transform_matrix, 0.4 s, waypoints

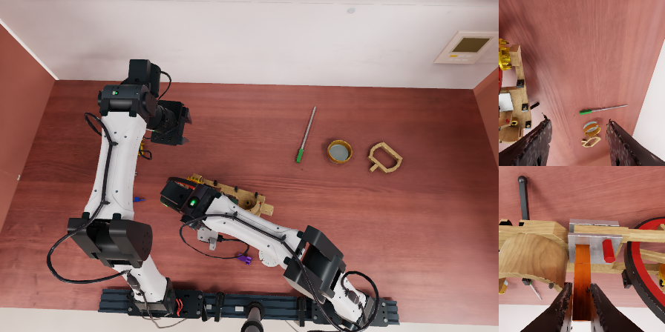R 264 97 127, 40 -17 -90, 25 97 -8, 14. L 418 201 254, 27 -29 -92, 94 -14 32, 43. Camera 47 17 934, 38 2 -93, 4 -100 -1
right matrix: -0.884 0.246 0.399 0.264 0.190 0.966 -0.174 0.097 -0.428 -0.078 -0.901 0.127; gripper: 0.014
left matrix: 0.219 0.938 0.270 0.418 0.947 -0.137 -0.290 0.201 -0.235 0.319 -0.918 0.254; gripper: 0.043

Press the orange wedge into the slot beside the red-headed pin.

right matrix: -0.874 0.262 0.410 0.266 0.211 0.963 -0.166 0.098 -0.439 -0.059 -0.897 0.120; gripper: 0.000
left matrix: 0.218 0.937 0.272 0.418 0.947 -0.136 -0.290 0.201 -0.235 0.321 -0.917 0.254
